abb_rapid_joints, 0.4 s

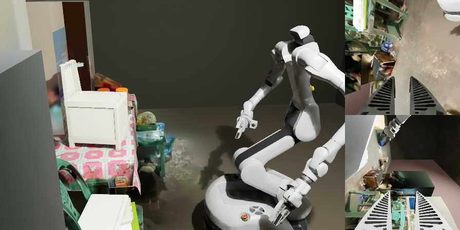R joints -95 -46 -22 -88 -88 33 -52, 148 -45 129, 44 90 0, 0 1 100, 61. L joints 122 43 0 -90 29 14 9, 100 547 -88, 65 27 -71, -66 -27 -70, 38. Base. Camera 679 1844 945, -6 -94 -34, -100 6 0
T_ROB_R: MoveAbsJ [-95.2,-46.4,-21.9,-87.7,-88.1,32.6,-52.0], vmax, fine, tool0;
T_ROB_R: g_MoveTo 61.1;
T_ROB_L: MoveAbsJ [122.2,42.6,0.2,-89.9,29.5,13.6,9.4], vmax, fine, tool0;
T_ROB_L: g_MoveTo 38.4;
Set_base [0.0,0.0,0.0];

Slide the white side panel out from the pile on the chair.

T_ROB_R: g_MoveTo 62.5;
T_ROB_L: g_MoveTo 39.9;
Set_base [18.8,7.1,-2.0];
